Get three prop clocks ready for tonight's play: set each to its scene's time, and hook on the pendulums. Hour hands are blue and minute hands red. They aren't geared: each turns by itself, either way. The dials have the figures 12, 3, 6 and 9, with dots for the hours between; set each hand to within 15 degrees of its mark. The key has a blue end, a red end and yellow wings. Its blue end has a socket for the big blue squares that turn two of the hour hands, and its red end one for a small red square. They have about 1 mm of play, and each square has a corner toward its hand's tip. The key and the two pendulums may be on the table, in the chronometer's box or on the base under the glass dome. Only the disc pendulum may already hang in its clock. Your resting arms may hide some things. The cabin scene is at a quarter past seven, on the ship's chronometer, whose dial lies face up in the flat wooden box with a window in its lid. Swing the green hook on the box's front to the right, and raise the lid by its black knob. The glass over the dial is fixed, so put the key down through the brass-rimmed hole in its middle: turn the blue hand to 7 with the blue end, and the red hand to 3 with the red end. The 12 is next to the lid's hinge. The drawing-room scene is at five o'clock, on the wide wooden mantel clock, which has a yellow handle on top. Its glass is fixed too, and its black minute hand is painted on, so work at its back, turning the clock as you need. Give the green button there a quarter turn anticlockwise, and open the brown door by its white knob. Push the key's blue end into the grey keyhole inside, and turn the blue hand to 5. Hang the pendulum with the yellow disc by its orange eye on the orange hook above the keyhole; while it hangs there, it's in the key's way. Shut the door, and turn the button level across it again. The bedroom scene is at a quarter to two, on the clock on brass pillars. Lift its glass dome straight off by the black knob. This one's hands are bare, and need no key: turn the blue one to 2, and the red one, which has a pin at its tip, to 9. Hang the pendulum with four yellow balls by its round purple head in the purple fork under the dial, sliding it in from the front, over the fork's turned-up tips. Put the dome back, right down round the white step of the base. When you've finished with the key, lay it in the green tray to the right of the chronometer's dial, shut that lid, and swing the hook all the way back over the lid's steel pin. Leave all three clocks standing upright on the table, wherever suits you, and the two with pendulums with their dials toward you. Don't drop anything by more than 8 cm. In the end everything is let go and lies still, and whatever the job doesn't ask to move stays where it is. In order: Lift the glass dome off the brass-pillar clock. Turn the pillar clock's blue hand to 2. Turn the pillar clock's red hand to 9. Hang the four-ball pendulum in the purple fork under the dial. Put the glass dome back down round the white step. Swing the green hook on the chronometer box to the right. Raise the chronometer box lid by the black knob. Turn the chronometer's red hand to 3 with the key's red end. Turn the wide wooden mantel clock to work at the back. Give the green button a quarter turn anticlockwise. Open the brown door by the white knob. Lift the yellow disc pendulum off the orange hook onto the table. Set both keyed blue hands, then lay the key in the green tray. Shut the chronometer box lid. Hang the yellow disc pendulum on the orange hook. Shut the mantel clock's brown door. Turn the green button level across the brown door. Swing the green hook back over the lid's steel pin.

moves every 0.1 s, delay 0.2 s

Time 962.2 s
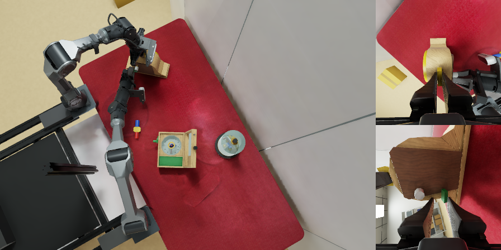C581 R435833369520538590492593463028 L451810377514599498477501403009

R501511501 L503501498
R501511501 L503501498
R501511501 L503500498
R499507498499499501506 L503500498
R497503495499499501506 L503501498
R497505495 L503500498
R499503497 L503500498
R501504500 L503501498
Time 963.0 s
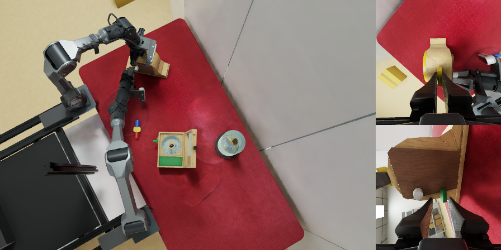C581 R435834369519538590491592463033 L451810377514599498477501403009

R503507501 L503501498
R504509501499500500500 L503500498
R504509503 L503500498
R503508504 L503500498
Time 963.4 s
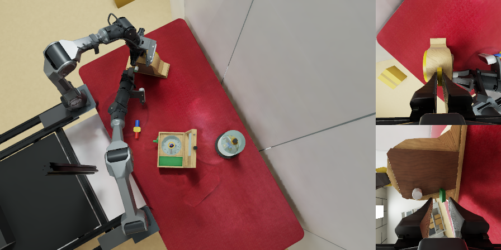C581 R435834368519539590491592463033 L451810377514599498477501403009

R502509503 L503501498
R502509501 L503500498
R501510500 L503500498
R501510500 L503500498
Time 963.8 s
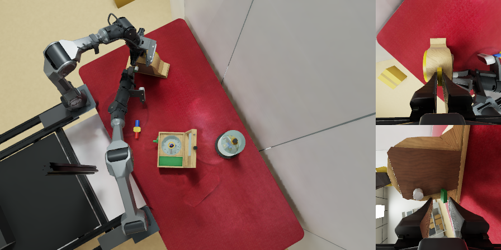C581 R435833370519538591492593463033 L451810377514599498477501403009

R501510500 L503500498
R501508500 L503500498
R501505500 L503501498
L503500498
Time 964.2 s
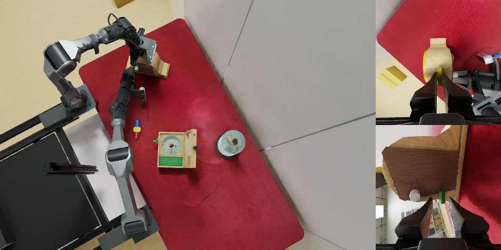C581 R435835369519539590492592462033 L451810377514599498477501403009

L503500498
L503500498
L503501498
L503500498
R500500501 L503500498
R500501503 L503501498
R500501503500500499495 L503500498
R501501502500500500495 L503500498
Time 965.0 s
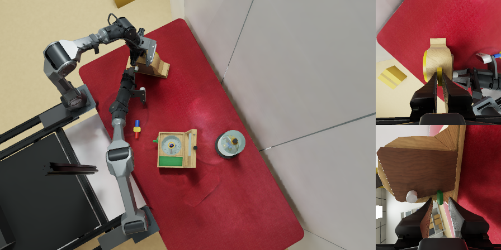C581 R435836370519539590491592462033 L451810377514599498477501403009

R501501500499500500492 L503500498
R500500500500500500492 L503500498
R500500500500500500492 L503500498
R500499500500500500492 L503501498
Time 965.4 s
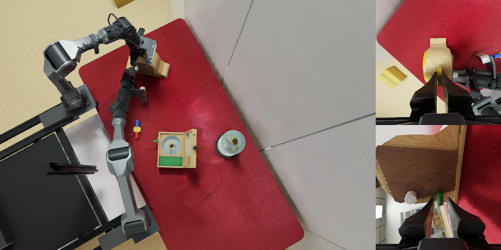C581 R435836370519540590492592461023 L451810377514599498477501403009

R500499500500500500492 L503500498
R500500500500500500493 L503500498
R500501500500500500494 L503501498
R500501499500500500495 L503501498
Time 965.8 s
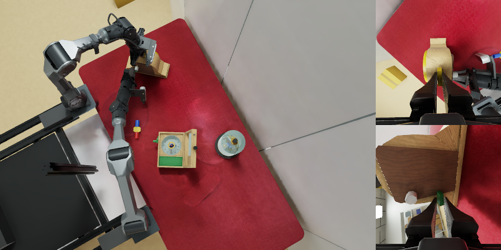C581 R435836370519539590492592462014 L451810377514599498477501403009

R500501499500500500495 L503501498
R500501499500500500506 L503500498
L503500498
L503500498
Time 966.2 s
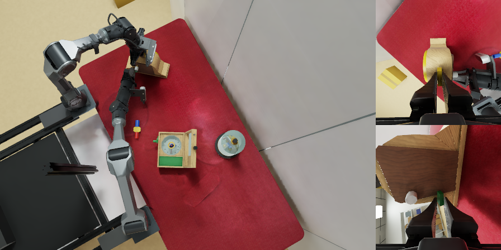C581 R435836370519539590492592462014 L451810377514599498477501403009

L503501498
L503501498
L503500498
L503500498
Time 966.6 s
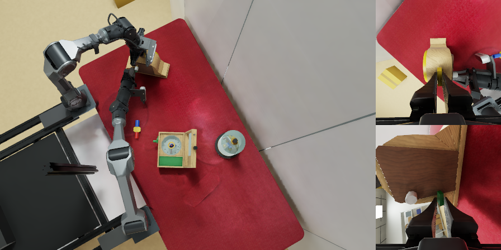C581 R435836370519539590492592462014 L451810377514599498477501403009

L503501498
R500501500498498494500 L503501498
R500501500497496488500 L503500498
R500500500496494483500 L503500498
R499500500495493481500 L503500498
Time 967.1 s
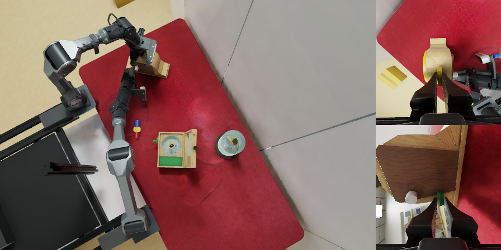C581 R435836370519539590494592461014 L451810377514599498477501403009

R499500500495493481500 L502500498
R499500500495494481500 L502500498
R500500500493489470500 L502500498
R500500501491484458500 L502500498
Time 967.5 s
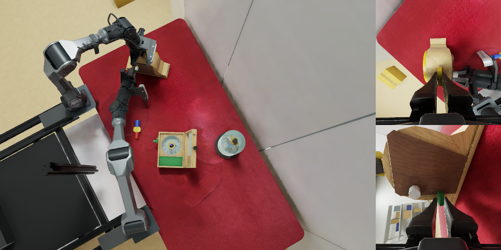C581 R436836370520539590516589457014 L451810377515599498478501402009

R500499501491485461500 L502500499
R500499501493488469500 L502500499
R500499501495490476500
R500499502496491480500
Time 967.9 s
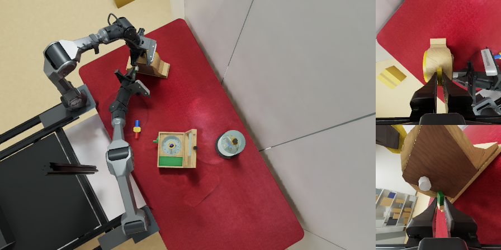C581 R436836370521539589553572456013 L451810377515599497478501402009

R499498502496492481500
R498498502496492480500
R498498502496491480500
R500497502496492481500
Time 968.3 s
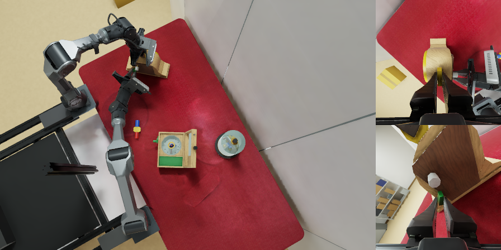C581 R436836370521539590574554459012 L451810377515599497478501402009

R500497502496492481506
R499497502496492481500
R499498502496492481500
R499499502496492481500
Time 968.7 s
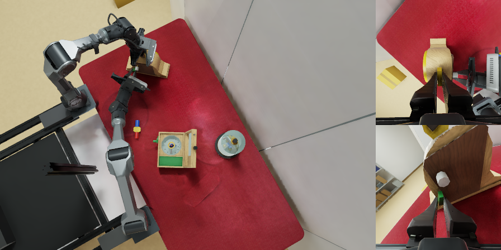C581 R436836370522539590586535464011 L451810377515599497478501402009

R499498502493487469500
R499498502490482458500
R499498502492486466500
R499498502496492481500
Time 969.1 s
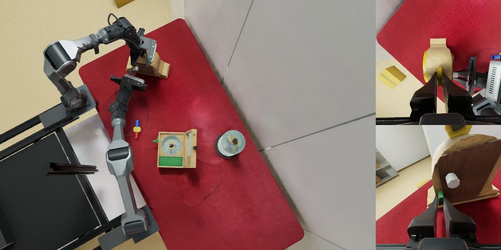C581 R436836370522539590595512472010 L451810377515599497478501402009

R499498502499497494500
R499498502499497496500
R498498502499497496500
R498498502500498496500
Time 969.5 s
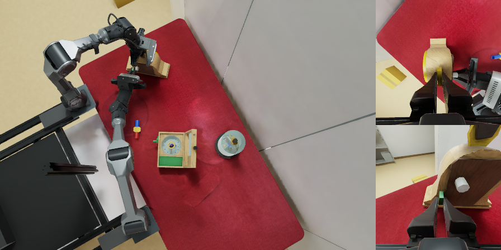C581 R436836370522539590598492480011 L451810377515599497478501402009

R498498502500498497500
R499498502
R499498502
R497496502501500502514
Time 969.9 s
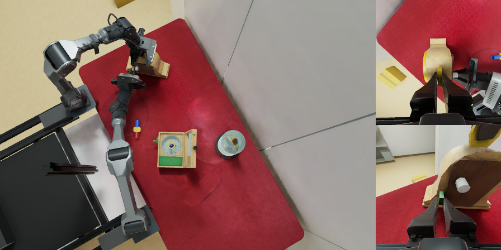C581 R436836370522539590598490481011 L451810377515599497478501402009

R496493502502501506500
R497493501504503510511
R498494500505505514500
R499494500504505512500
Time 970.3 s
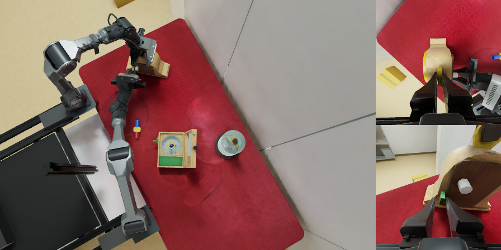C581 R435836370520539590598489483026 L451810377515599497478501402009

R500494500503504508500
R499491490502503506500
R497488481502503505500
R504477481507504505508
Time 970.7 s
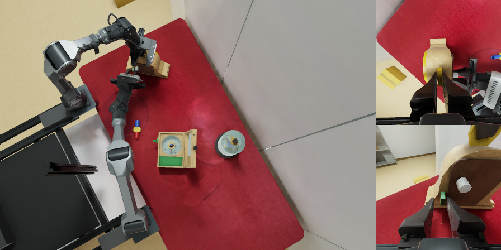C581 R435836370520539590598495481027 L451810377515599497478501402009

R511465485513504503508
R517455490517503502513
R521450493520503501509
R517462497517505509500
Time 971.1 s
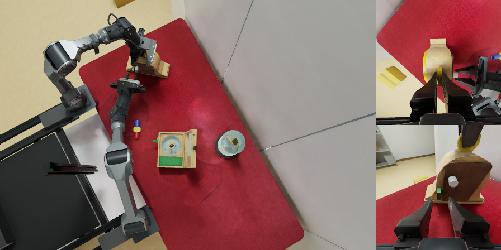C581 R436831364520535591598495480037 L451810377515599497478501402009

R511476499514506518500
R504487499511507524500
R502492499509507527500
R500493499508506527500
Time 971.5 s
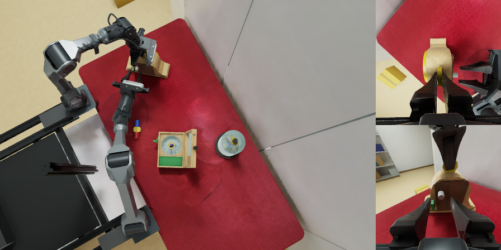C581 R441823363522524595597504477043 L451810377515599497478501402009

R499495499508506527500
R499495499512509542500
R499494499515512556500
R499494499517515567500
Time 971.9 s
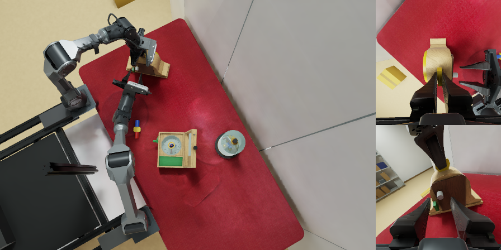C581 R441823363522524595591530472043 L451810377515599497478501402009

R499494499518516570500
R499494499518516570500
R499494499518516571500
R499494500513511550500
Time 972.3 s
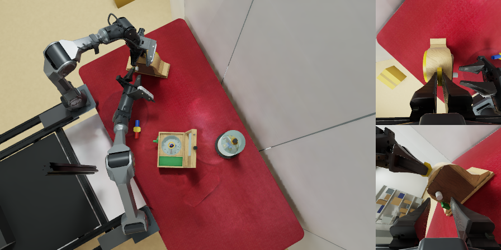C581 R441823363521525595539587469043 L451810377515599497478501402009

R499494500509507529500
R499493500505504513500
R499493500504502507500
R499493500503502506500
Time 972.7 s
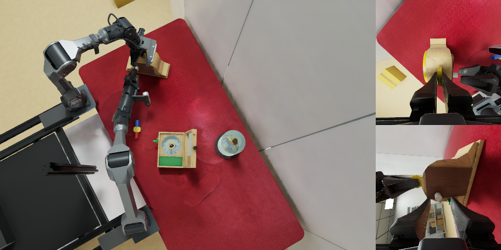C581 R441823363521525595501597474043 L451810377515599497478501402009

R499493500503502506500
R499493500503501504500
R499494500503501503500
R500495500
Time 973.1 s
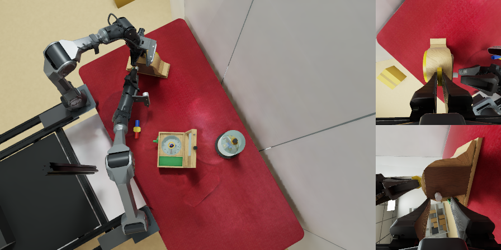C581 R441823363521525595497597475043 L451810377515599497478501402009

R500498499
hold
hold
hold
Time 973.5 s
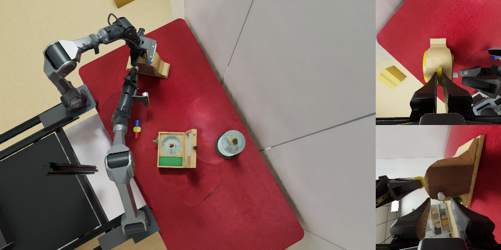C581 R441821363522523595494597478043 L451810377515599497478501402009

hold
hold
hold
R502506504499500499500
R504511507
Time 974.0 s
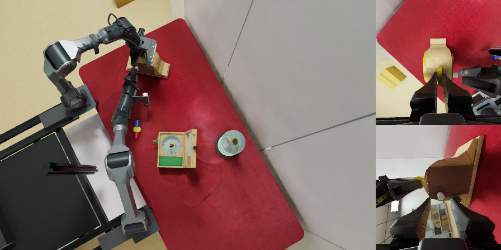C581 R441822363522523595494597478043 L451810377515599497478501402009

R505512508498499499500
R506513508
R505512509
R506510510498500499495
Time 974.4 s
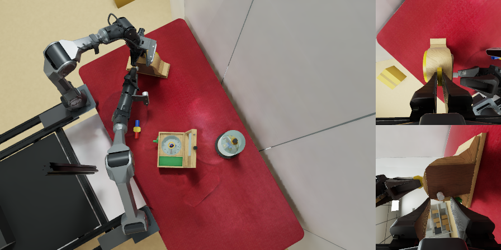C581 R440822364521522595495597478043 L451810377515599497478501402009

R505508510498500499495
R505505509498500500494
R505502509
R505503506
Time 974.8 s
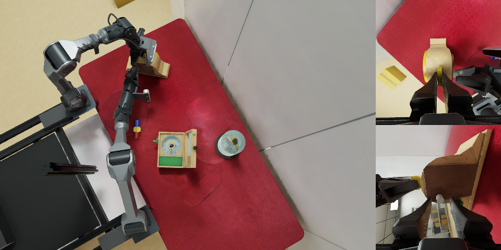C581 R441823367520522595496598478038 L451810377515599497478501402009

R505506504
R504509502
R504509501
R504509501
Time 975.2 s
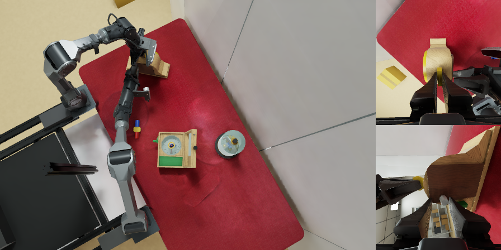C581 R441821369520522595496598478036 L451810377515599497478501402009

R504508501
R503507501
R502504500
R501502500
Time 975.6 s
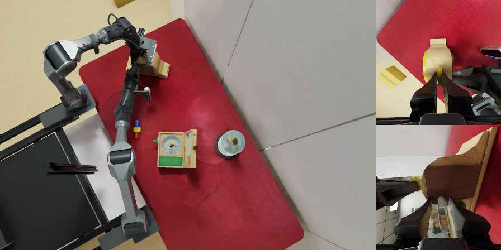C581 R442823369521524595495597477036 L451810377515599497478501402009

hold
hold
R500500500501500500495
R500499500501500500495
R500499500501500500492
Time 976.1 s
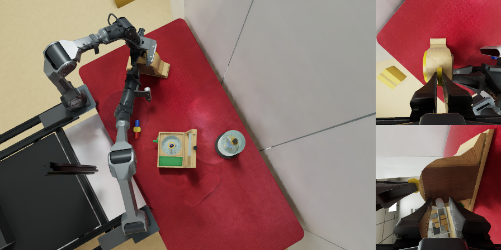C581 R442824369521524595495597476033 L451810377515599497478501402009

R500499500501500500492
R500499500501500499492
R500499500501500499492
R500500500500500500492
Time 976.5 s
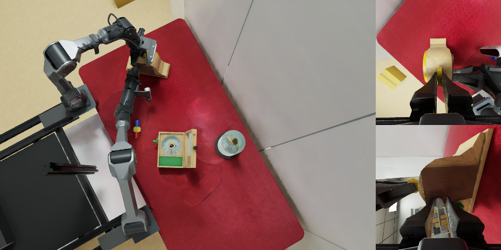C581 R442824369521524595495597477024 L451810377515599497478501402009

R500501500500500500492
R499502500500500500492
R500502500500500500495
R500501500500500500495
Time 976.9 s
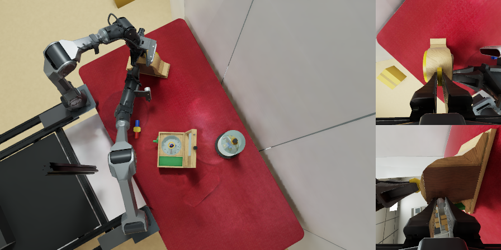C581 R442823369521523595496597478018 L451810377515599497478501402009

R500502500499500500506
hold
hold
hold
